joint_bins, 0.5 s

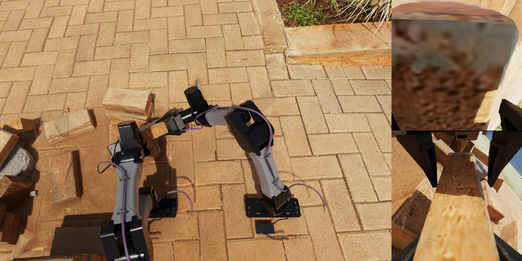R joints 37 128 77 17 -70 -74, 296 194 125, -34 92 -19, 66 37 66, 50. L joints 11 47 27 -28 -4 -103, 247 289 129, 65 19 -74, 65 35 67, 81. Camera -170 34 966, 47 2 -88, 0 -100 -2

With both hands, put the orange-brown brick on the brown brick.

128 128 129 123 131 128 27 128 132 126 134 128 128 235
